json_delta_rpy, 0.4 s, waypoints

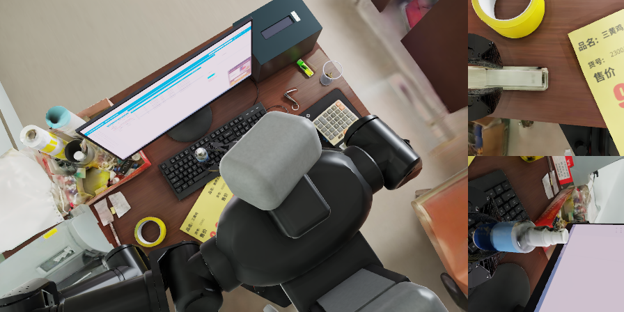R 289 78 85, 55 71 -44, 79 -62 0, 38. L 56 377 33, 0 -1 -100, -100 -4 0, 26. Camera 63 93 1232, 15 -9 -98, -54 -84 0

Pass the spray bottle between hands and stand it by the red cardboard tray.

{"right": {"position": {"x": 0.0, "y": 0.1, "z": 0.0}, "rotation": {"roll": 0.0, "pitch": -0.1, "yaw": 0.0}, "grip": 0.00}, "left": {"position": {"x": 0.5, "y": 2.0, "z": 0.0}, "rotation": {"roll": 0.4, "pitch": 0.0, "yaw": -0.5}, "grip": 0.61}}
